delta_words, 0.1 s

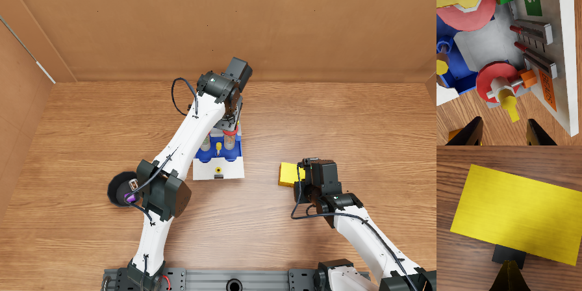R 264 844 292, -4 86 51, 100 0 8, 0. L 27 705 455, 10 95 30, 27 -32 91, 34. Camera 923, -1 89 46, 100 1 0

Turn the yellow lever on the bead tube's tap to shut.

R open 1 L right 4 down 21 away 4 tipnear 3 ccw 6 tipright 3 open 1
